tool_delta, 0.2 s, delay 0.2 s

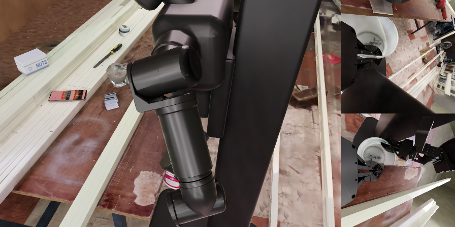R 2 895 902, -35 73 -58, -94 -28 22, 2. L 113 1002 830, 32 77 56, 80 9 -59, 8. Camera 930, 0 66 76, 100 0 0

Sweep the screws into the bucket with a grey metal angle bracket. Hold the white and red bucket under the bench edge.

R494559493500500500498 L500500500500500500492
